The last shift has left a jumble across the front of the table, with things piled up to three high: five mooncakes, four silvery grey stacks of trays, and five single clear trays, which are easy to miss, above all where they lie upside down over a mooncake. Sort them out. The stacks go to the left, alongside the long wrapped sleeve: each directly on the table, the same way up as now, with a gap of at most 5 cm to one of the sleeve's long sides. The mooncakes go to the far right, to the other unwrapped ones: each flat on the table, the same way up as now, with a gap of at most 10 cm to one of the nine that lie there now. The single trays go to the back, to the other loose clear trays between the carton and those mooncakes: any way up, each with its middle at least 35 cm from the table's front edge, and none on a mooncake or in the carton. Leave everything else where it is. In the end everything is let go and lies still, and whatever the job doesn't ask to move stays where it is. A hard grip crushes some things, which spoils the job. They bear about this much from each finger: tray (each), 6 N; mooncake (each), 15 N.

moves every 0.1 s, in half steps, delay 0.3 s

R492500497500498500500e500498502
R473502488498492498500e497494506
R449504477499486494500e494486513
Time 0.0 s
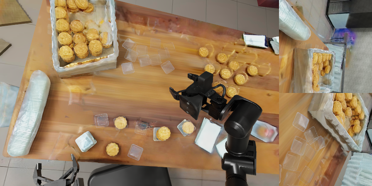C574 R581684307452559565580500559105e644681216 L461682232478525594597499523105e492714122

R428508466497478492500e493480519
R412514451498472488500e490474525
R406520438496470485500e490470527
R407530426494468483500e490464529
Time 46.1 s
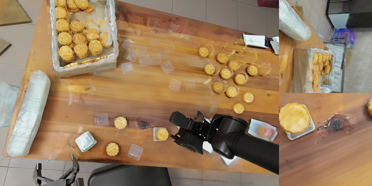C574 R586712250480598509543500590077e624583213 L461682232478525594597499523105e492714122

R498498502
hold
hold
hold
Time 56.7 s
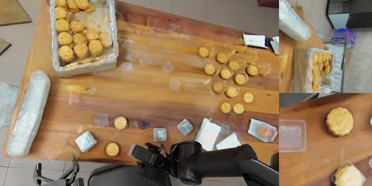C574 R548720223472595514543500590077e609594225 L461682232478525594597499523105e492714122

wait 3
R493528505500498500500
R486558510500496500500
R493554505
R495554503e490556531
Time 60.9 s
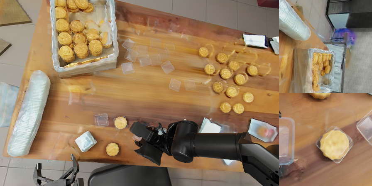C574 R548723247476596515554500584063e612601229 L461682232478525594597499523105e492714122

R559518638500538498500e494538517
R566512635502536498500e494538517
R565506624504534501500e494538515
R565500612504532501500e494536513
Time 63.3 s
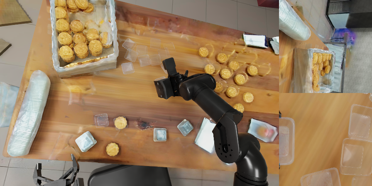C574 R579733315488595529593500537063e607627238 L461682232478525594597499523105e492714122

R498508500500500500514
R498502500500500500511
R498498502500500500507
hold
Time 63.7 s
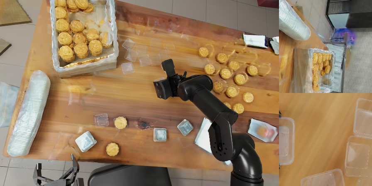C574 R580738315489595529593500537064e606631239 L461682232478525594597499523105e492714122

hold
hold
R499480494
R501458490
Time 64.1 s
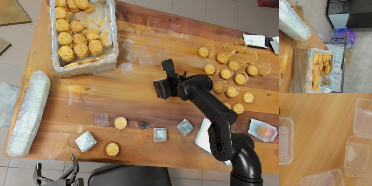C574 R580738315489595529593500537073e606631239 L461682232478525594597499523105e492714122

R505430493
R507414493
R509410491502500500505
R508412489502500500505
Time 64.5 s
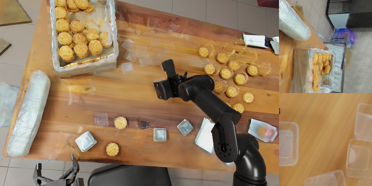C574 R580733313489595528593500537073e607626238 L461682232478525594597499523105e492714122

R507444495
R502476502
R504496501
R504498501
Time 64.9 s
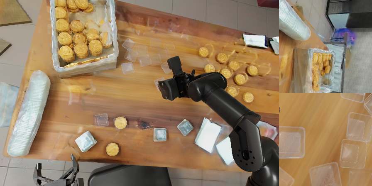C574 R581718311489595528593500537077e612615235 L461682232478525594597499523105e492714122

R504498501
R504498501
hold
hold
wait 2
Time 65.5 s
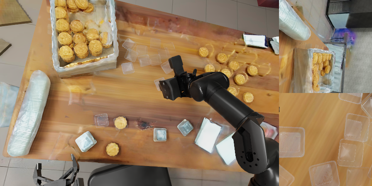C574 R581717310489595529593500537077e612613235 L461682232478525594597499523105e492714122

R498502498e502500500
R495508493500494498500e502500500
R488514484500486498500e504502501
R480522473498478498500e506502501
R475528462497472495500e508504501
R466530457499466496500e508506501
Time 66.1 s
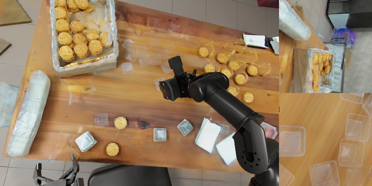C574 R581717310489595529592498540077e613613235 L461682232478525594597499523105e492714122

R455532449498460498500e510506501
R448530442498454500500e512506502
R438526437500450502500e512506502
R433522432502448502500e514506500
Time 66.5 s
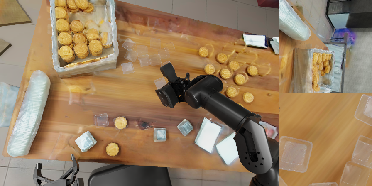C574 R577722304487596527581495559077e614614235 L461682232478525594597499523105e492714122

R426516427503444505500e514506502
R420508422505442507500e514506500
R418502420505442507500e512506500
R419496418507442509500e512508502
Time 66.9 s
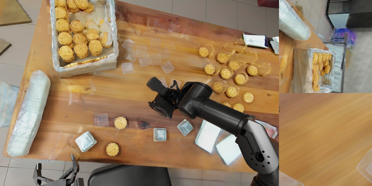C574 R565726292478595522554493584077e617615235 L461682232478525594597499523105e492714122

R421488418507444509500e512506500
R427484417507446509500e512506500
R430480421508450511500e512506500
R441480429508456511500e510506499
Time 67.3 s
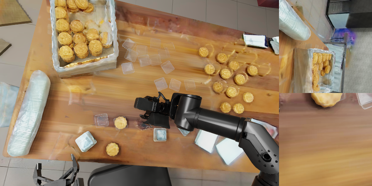C574 R550726278466593516515488598077e619615235 L461682232478525594597499523105e492714122

R450480436507462509500e508504499
R461482446505470507500e506504501
R472486458505478507500e506504501
R484494473503486505500e504504501
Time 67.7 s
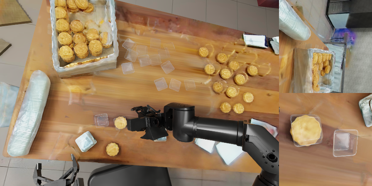C574 R537721264455589509483481597077e622616235 L461682232478525594597499523105e492714122

R494500487500494502500e500502500
R499502496
hold
hold
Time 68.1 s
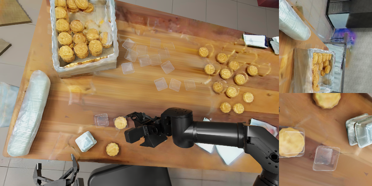C574 R532719257451587506471477593077e623616235 L461682232478525594597499523105e492714122

hold
R483526504499500496500
R466550509499502492500
R471544504499502494500
R473546502
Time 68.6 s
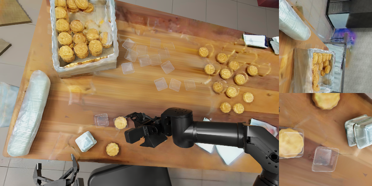C574 R532720257451587506470477593077e622617235 L461682232478525594597499523105e492714122

R471554506
R472554500498500498495
R478546499498500498495
R486524500500500500495
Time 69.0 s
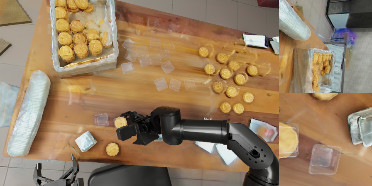C574 R526728259454589506471478593077e613622237 L461682232478525594597499523105e492714122

R496510499500500500495
R498500500500500500495
R498500500500500500495
R498500498500498500495
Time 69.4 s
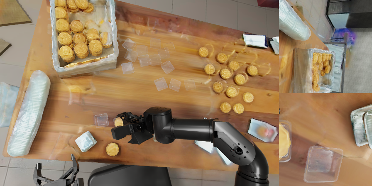C574 R523736259455589505471479593072e607627238 L461682232478525594597499523105e492714122

R498500498500498500495
R498500500500500500495
R498500500500500500495
R500500500500500500495
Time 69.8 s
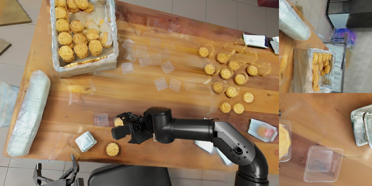C574 R522736259455589505470479593066e607627238 L461682232478525594597499523105e492714122

R500500500500500500495
R500500500500500500495
R500500500500500500495
R500480500500500500508
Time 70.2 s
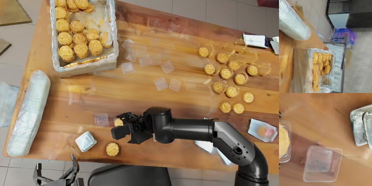C574 R522735259455589505470479593062e607627238 L461682232478525594597499523105e492714122

R500460500
R503436510
R507424519
R514422530
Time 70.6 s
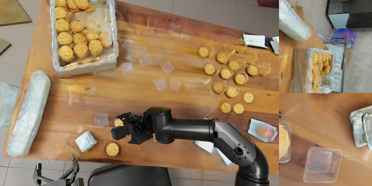C574 R523734259455589505470480593062e608626238 L461682232478525594597499523105e492714122

R517426537
R512454528
R504482515
R502498502
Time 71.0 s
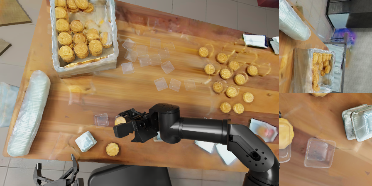C574 R524721262455589504470480593062e612619237 L461682232478525594597499523105e492714122

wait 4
R500498512500504502500e506506501
R502500545493516509500e515526506
R512506587485532518500e527552512
R535518626481546523500e537572511
